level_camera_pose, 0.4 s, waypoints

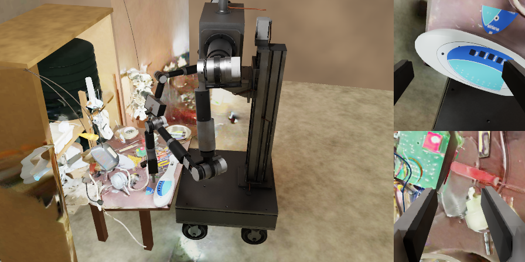R -285 1170 1782, -30 93 -22, -60 0 80, 29. L -215 1156 1301, 0 100 0, -20 0 98, 62. Base. Camera 1319, 0 56 83, 100 0 0
R429792695470593478440500580029 L446789575500600500480500598062 B500500500

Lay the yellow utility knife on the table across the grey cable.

done
